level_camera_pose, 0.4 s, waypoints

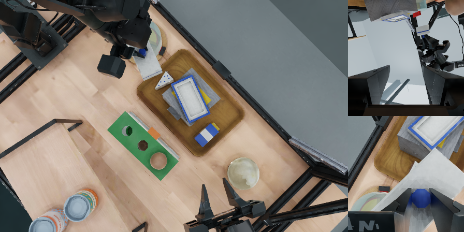R -82 547 198, 46 87 -18, -35 -1 -94, 17. L 96 540 -130, -27 16 95, -94 -24 -23, 50. Camera 732, 0 100 7, 100 0 0
R480637300546587482465499406017 L524635218473516595406476477050

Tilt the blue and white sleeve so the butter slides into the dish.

R480637299546587482465499406000 L528646237515547587408474530049
